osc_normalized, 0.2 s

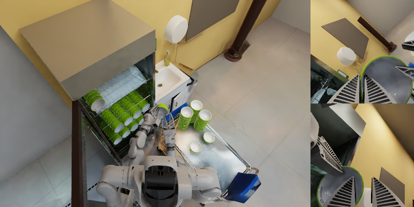R 490 -58 459, 83 12 55, -3 -97 26, 34. L 545 18 485, 92 -37 -15, -34 -55 -76, 7. Camera -117 15 1568, 54 2 -84, 4 -100 0

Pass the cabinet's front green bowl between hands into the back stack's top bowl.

[0.007, 0.000, 0.008, 0.000, 0.000, 0.000, 0.40, 0.001, -0.002, 0.000, 0.000, 0.000, 0.000, 1.00]
